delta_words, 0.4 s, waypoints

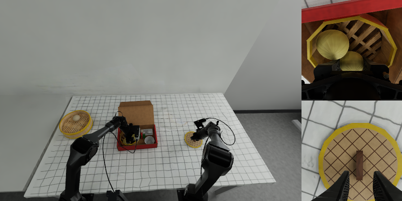R 335 853 451, -11 96 26, 93 0 37, 27. L -105 880 456, 32 95 -2, 4 0 100, 45. Camera 910, 1 73 68, 100 -2 0

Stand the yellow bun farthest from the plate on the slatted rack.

R right 0 tipaway 0 open 1 L right 0 open 11
